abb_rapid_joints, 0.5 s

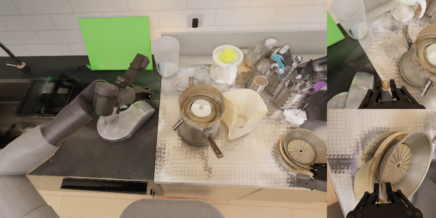R joints 82 111 -115 -104 -9 -5 21, 325 -535 62, 59 0 -81, 81 1 59, 13. L joints -93 52 79 -104 -123 51 39, 540 127 300, 62 -33 -71, -47 -88 0, 16. Camera 99 3 911, 50 9 -86, 5 -100 -7
T_ROB_R: MoveAbsJ [82.1,111.2,-114.8,-104.0,-9.0,-4.8,21.2], vmax, fine, tool0;
T_ROB_R: g_MoveTo 13.1;
T_ROB_L: MoveAbsJ [-92.7,52.3,79.4,-103.5,-122.7,51.0,39.4], vmax, fine, tool0;
T_ROB_L: g_MoveTo 16.4;

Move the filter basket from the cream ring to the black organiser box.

T_ROB_R: MoveAbsJ [82.2,110.8,-114.8,-103.8,-8.6,-4.2,21.3], vmax, fine, tool0;
T_ROB_R: g_MoveTo 0.0;
T_ROB_L: g_MoveTo 0.0;
